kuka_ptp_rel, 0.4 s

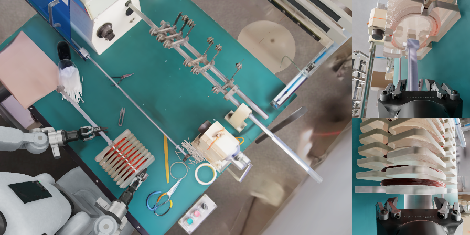R joints -106 63 8 118 -72 -18 -10, 330 -139 47, 83 20 -52, 53 -2 85, 76. L joints 93 -40 9 -101 53 8 -26, 352 125 43, 81 -53 -25, -28 2 -96, 41. Camera 365 -305 1407, 18 17 -97, 68 -73 0

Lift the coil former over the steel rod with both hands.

R: PTP_REL {A1 -2.51, A2 -1.74, A3 1.77, A4 1.41, A5 1.47, A6 0.54, A7 1.27}
R: GRIP(75.6)
L: PTP_REL {A1 2.60, A2 1.93, A3 -0.56, A4 -1.25, A5 -0.46, A6 0.45, A7 -1.98}
L: GRIP(41.8)
